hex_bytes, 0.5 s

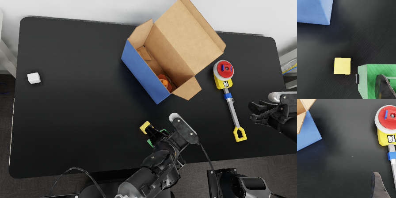R 495 570 152, -10 79 61, 99 1 15, 30. L 225 650 50, 36 87 35, 71 -1 -71, 18. Camera 850, 24 94 25, 97 -25 0

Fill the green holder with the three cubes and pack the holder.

800800800800800800B3B883694850810815821FFF
